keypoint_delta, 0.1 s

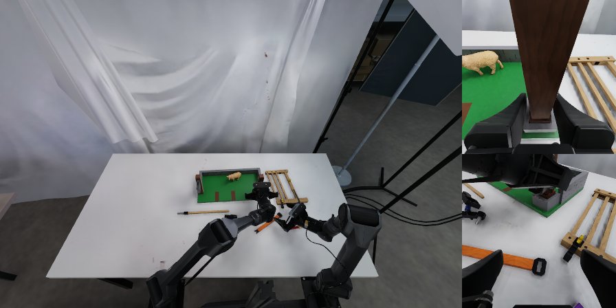R 254 921 428, -61 51 61, 70 -1 71, 100. L 144 892 549, -3 52 86, 100 0 4, 35. Camera 967, 0 75 66, 100 1 0

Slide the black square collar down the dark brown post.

R500500500 L501497500495498501504498501
